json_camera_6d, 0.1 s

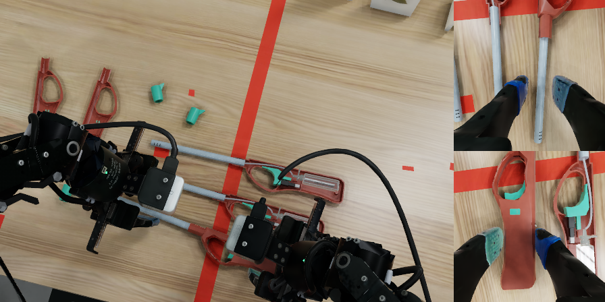R 42 137 887, -47 7 88, 36 -89 26, 29. L -89 75 894, 49 40 77, -32 91 -27, 24. Camera 902, 0 -29 -96
{"right": {"position": [0.042, 0.137, 0.887], "rotation": [-0.803, -0.446, -0.397, 0.365, -0.893, 0.264], "gripper": 0.029}, "left": {"position": [-0.089, 0.075, 0.894], "rotation": [0.810, 0.121, -0.573, -0.324, 0.908, -0.267], "gripper": 0.024}}

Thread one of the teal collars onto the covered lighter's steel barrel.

{"right": {"position": [0.042, 0.137, 0.887], "rotation": [-0.802, -0.447, -0.397, 0.367, -0.892, 0.264], "gripper": 0.018}, "left": {"position": [-0.086, 0.059, 0.879], "rotation": [0.853, -0.058, -0.518, -0.105, 0.954, -0.280], "gripper": 0.025}}
